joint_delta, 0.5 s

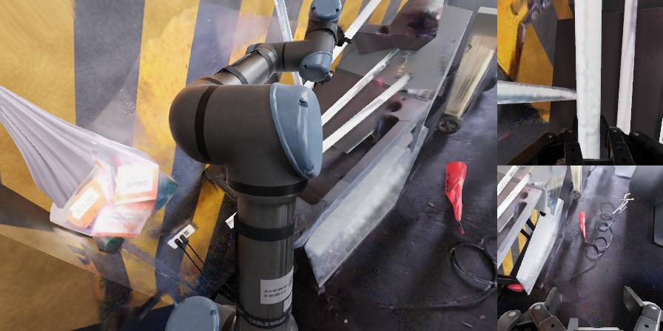R joints -72 -54 -113 -77 81 15, 376 -311 396, 46 -2 -89, 1 -100 3, 88. L joints -79 -126 -71 -51 103 26, 815 334 172, 30 28 -91, -17 -93 -34, 31. Camera 72 8 736, 44 48 -76, 49 -84 -24

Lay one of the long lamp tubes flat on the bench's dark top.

L503461530452493506469
